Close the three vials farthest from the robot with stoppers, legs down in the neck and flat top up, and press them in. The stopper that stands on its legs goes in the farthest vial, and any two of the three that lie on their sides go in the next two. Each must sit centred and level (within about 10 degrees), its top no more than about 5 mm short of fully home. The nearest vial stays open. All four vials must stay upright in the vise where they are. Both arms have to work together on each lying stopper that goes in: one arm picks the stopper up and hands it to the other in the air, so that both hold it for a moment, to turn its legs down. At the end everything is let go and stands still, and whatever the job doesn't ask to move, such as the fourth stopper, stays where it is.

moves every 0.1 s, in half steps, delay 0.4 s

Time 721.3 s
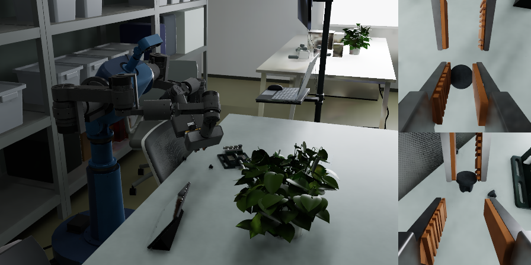C520 R501673665486569571595489530028 L500672670531561427405511469016

L527510509504488505500
L527508509504486505500
L520506508501488504500
L521508510501488504500
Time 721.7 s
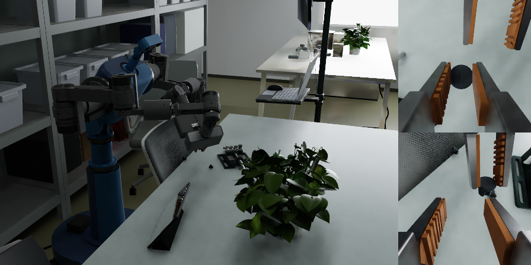C520 R501673665486569571595489530028 L505674672535563431408508461016

L523508511504486505500
L526508512504486505500
L524508513502486506500
L518506508501490504500
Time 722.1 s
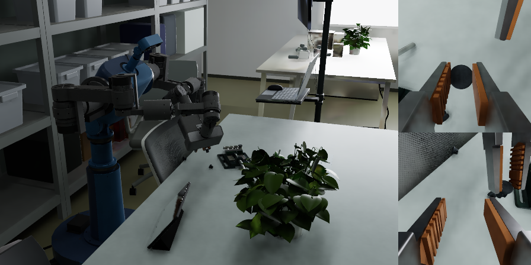C520 R501673665486569571595489530028 L510676674539566435412505453016

L519506510501490504500
L522506513502486506500
L523506515504484505500
L523506515503484503500
